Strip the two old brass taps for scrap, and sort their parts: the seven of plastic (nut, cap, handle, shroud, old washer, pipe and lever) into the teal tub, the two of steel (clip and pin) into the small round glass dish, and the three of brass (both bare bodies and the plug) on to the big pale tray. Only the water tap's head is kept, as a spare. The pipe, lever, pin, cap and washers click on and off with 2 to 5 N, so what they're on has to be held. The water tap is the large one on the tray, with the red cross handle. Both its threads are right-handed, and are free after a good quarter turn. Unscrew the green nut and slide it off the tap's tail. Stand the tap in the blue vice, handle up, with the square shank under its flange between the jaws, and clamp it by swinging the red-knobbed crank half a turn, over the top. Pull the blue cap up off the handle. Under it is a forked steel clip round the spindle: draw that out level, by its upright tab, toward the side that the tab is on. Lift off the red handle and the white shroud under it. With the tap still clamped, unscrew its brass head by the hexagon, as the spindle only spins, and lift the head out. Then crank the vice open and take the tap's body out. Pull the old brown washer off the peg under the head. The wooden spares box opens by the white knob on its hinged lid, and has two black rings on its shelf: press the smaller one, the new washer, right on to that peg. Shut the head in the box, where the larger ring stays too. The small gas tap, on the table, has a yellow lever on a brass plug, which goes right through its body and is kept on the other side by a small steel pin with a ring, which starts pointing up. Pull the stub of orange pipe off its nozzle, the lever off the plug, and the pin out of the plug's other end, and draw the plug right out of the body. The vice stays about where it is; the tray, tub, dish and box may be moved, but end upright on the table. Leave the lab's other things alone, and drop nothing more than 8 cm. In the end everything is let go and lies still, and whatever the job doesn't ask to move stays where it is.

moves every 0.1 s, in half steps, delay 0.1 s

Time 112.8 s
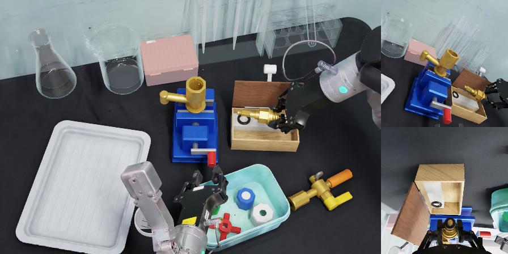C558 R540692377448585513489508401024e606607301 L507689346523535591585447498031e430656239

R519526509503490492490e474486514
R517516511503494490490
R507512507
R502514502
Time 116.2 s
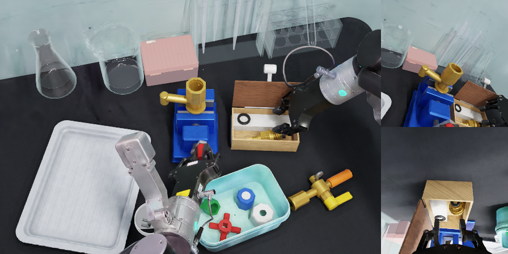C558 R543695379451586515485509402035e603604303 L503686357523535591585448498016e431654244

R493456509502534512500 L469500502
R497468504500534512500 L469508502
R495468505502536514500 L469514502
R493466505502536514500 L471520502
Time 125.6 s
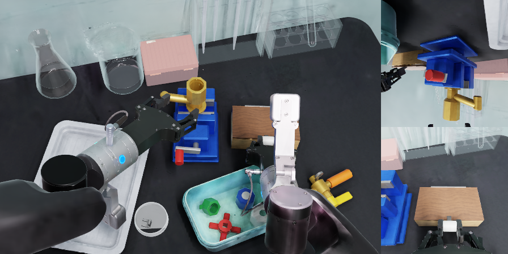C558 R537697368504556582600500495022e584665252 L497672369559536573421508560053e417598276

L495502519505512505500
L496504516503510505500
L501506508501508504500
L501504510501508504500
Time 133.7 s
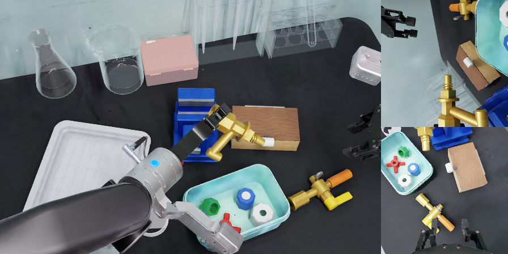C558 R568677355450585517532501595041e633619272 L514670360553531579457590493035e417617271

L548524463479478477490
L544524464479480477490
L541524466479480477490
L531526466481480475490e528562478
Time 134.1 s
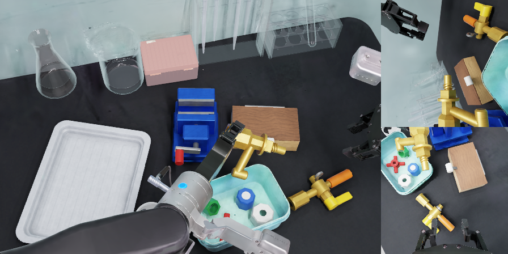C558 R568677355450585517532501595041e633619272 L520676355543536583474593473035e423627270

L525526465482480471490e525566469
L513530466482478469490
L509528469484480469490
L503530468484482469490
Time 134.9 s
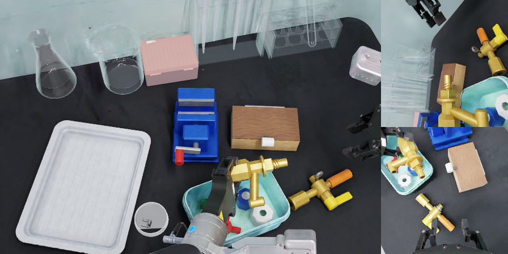C558 R568677355450585517532501595041e633619272 L518689345531542585524584451035e429648254

L503520476489484464490
L505516482491484462490
L504514486493486463490
L509506493496488461490
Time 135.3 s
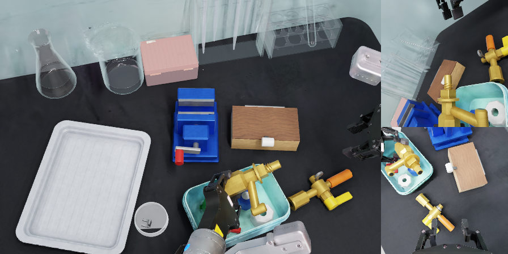C558 R568677355450585517532501595042e633619272 L518693342531540586550570449035e432655244

L510500497498490461490
L514496500500492460490
L516496502500492460490
L516496502500492460490
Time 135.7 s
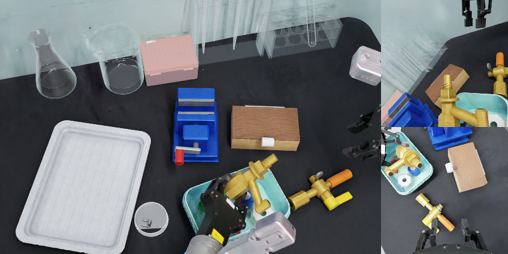C558 R568677355450585517532501595041e633619272 L519694342535534587568555451035e434658238

L516494502502492460490
L514494502502492460490
L516494502500492460490
L516494504500492460490
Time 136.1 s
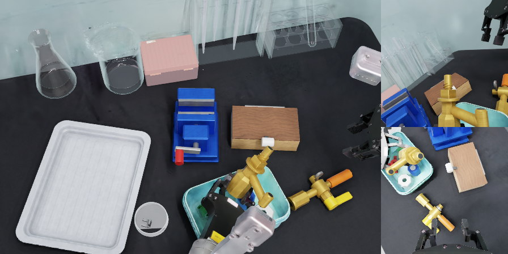C558 R568677355450585517532501595042e633619272 L522694343538523589585530456035e440661233

L516492504500492460490
L514494502502492460490
L516492502502492460490
L514494502501494466490
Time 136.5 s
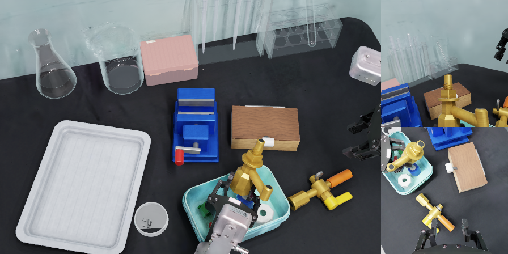C558 R568677355450585517532501595041e633619272 L523694344537513592592505462035e445664230

L512492502502496472490
L508492499502498484490
L508492497
L506488499
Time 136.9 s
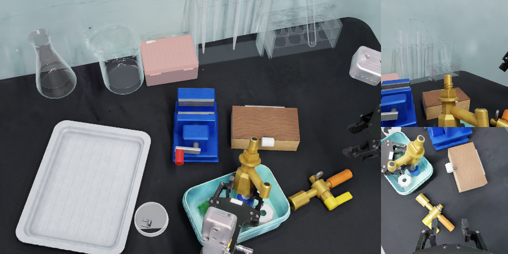C558 R568677355450585517532501595042e633619272 L524695345537510593593494464035e449665229

L506488499
L506488499
L506488499
L504490499
L504492499
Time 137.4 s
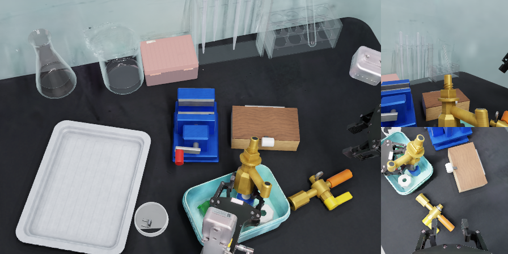C558 R568677355450585517532501595042e633619272 L524694345537508593593494464035e449665229

L502496498
hold
hold
hold
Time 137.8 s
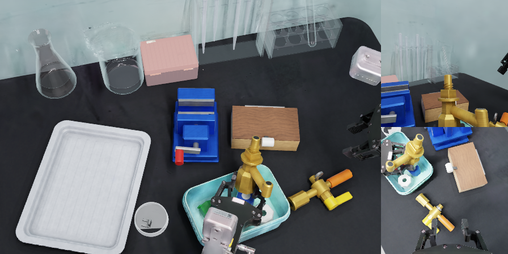C558 R568677355450585517532501595042e633619272 L525693345537508593593493464035e448664229

L498500498495502509490
L498500498489504517490
L496492497486506524490
L494490499484508528490
L494488499483508530490
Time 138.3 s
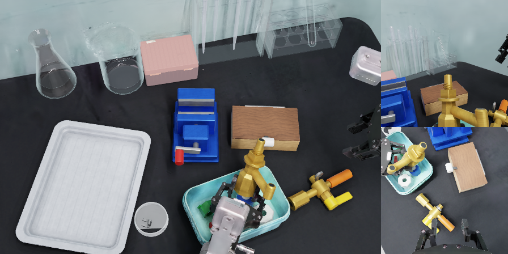C558 R568677355450585517532501595042e633619272 L525694343538522590592503460035e445664230

L492488499483508532490
L494486499483510532490
L494486501483508530490
Re504488499 L494486501483508530490
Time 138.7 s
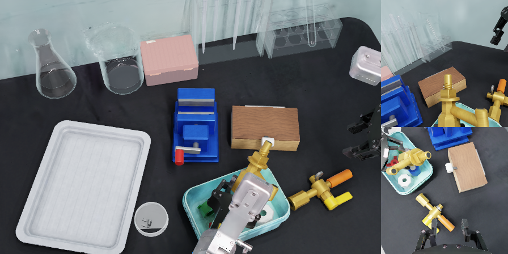C558 R568677355450585517532501595042e633618272 L523694342535546582586520452035e442661236

Re504488499 L496486501483508530490
R504498501 L498484502485510530490
L498486502483510532490
R495482495501494496500 L486466500480506529490
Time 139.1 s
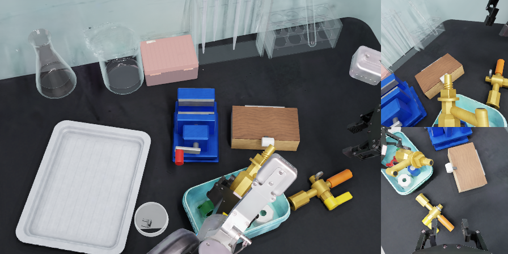C558 R568677355450585517532501595042e633617272 L521694341527564572576531443035e442658246

R489460492501488490500 L476444500476502525490
R483472491502482486500 L463432505479498517490
R479496491502478486500 L442432508481498519490e432382621
R477510489502478488500 L430436508481496521490e431368611
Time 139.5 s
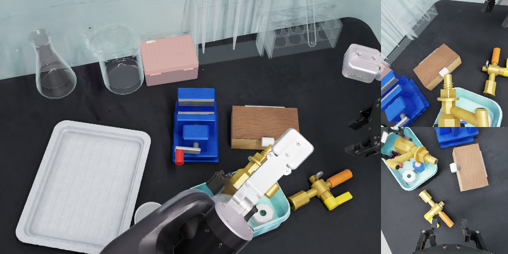C558 R566673354455589513523498597042e632616275 L519687339521576562573530438035e439650258

R479514489502480488500e491484523 L414452508485494518490e429390570
R480522487500480486500e488482525 L400470509492492513490e425414531
R481526489500478484500 L399486515499490508490
R485514494501486492500 L445500504497494504490
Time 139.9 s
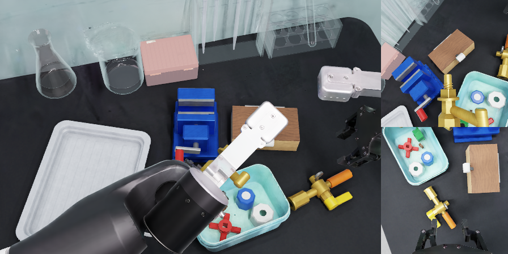C558 R563677351463593507509496600042e629614279 L504681339513582555573530438035e427634268

R487516494501486492500 L449508501500494502490
R487522490502482488500 L437512501502492500490e445456486
R480528485500480486500e484482526 L417520500500490500490e436444480
R485518490499486492500e491476521 L441508503
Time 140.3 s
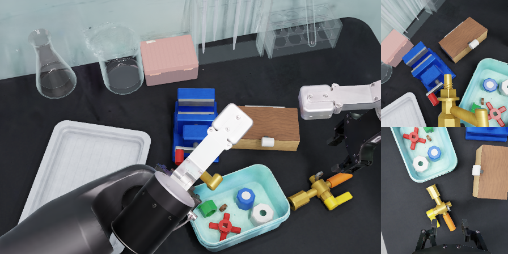C558 R561681349470595504497495600042e627614282 L494684338511583555576528441035e419629265

R489514494501486490500 L441506503502494502490
R489520494502482488500 L437512499502494500490
R482528487500478486500 L417518500502490500490e454462469
R487518492499488492500 L444514498500492500490e470464485
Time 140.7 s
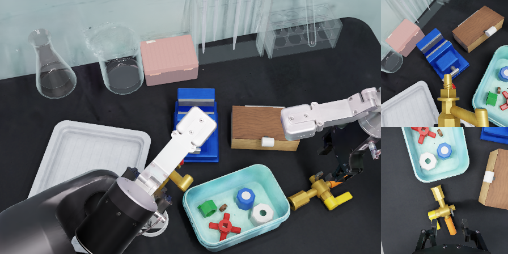C558 R558686348479598502483495598042e624612287 L481687338509582556579528445035e410623260

R485518490499488492500e485478520 L441508503500494502490
R487524490500482488500e480474525 L435510503500494500490
R485526490502478484500 L415516502502490502490
R490514497501486490500 L443510502502492502490
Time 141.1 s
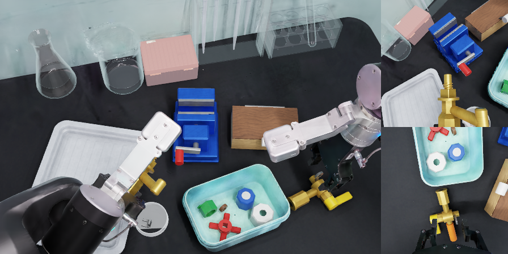C558 R555691346487599500472496596042e620610291 L469689338507582557581529449035e404618255

R489518490499486492500 L446514498500492500490
R489522492500484488500 L436516499500492498490
R484530486500480486500e469478530 L413520497500490502490
R489518490499486492500e478470523 L439512499500492502490
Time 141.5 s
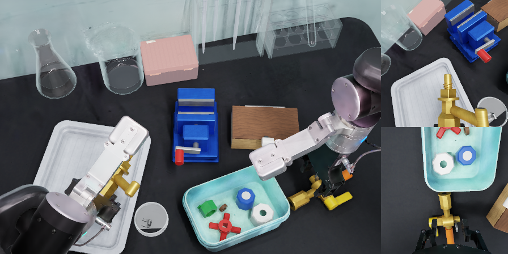C558 R552696344494600499461499592042e616610294 L458692337506582557583528452035e400616249

R496510497501490492500 L441512499500492502490
R496510501501490492500 L433516500500492500490
R491516493499488490500 L413520497500488500490
R495512495501492494500e482480515 L437514499500492500490
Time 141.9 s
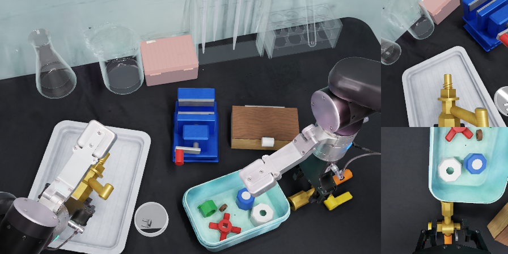C558 R551698343500600499454501589042e612607298 L447695337504582558586527456035e397614244

R499506496e490474511 L452518499500494502490
R506498503 L458524500
R502496500 L454528499498494502490
R502500498 L460522498498494500490
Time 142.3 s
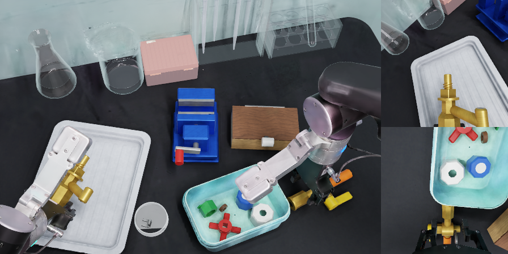C558 R551698343501600500453501588042e610604299 L439699337502582557586527458035e396613241

L476518500
Re493478507 L484520502
Re493474507 L490520501
R501496504 L492516501
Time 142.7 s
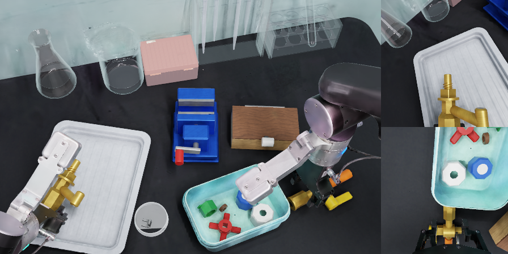C558 R551699342501600499453501588042e610603300 L437703336502582557587527459035e396613240

L492516501
L492516503
L492516503
Re493484505 L492508503
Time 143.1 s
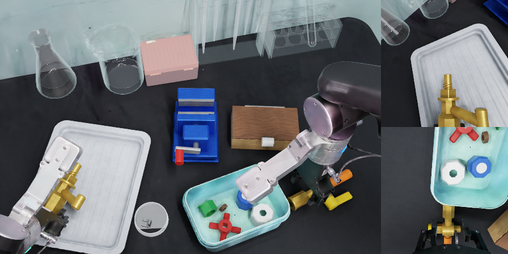C558 R551698342501600499453501588042e609601300 L437706337502582557587527459035e396614241

Re493486505 L494502501
R502498502 L494500501
L494500501
L493500503
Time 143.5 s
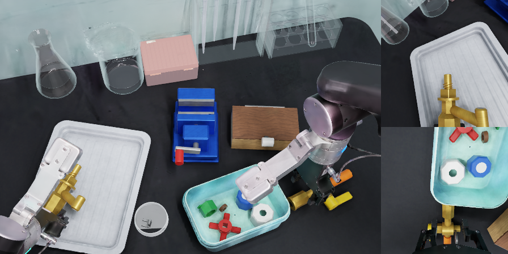C558 R551698342501600499453501588042e609600300 L437706336502582557587527459035e396615241

L493500503
L494500501
hold
hold
hold
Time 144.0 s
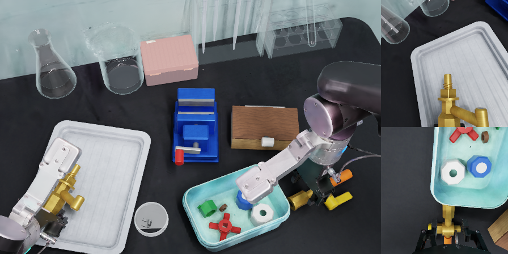C558 R551698342501600499453501588042e609600300 L436706336502582557587527459035e396615241

R500516500 L498500502500498502514
R500532500 L498500502500498502514
R504544499 L502500498500500500511
R505544497 L501504496
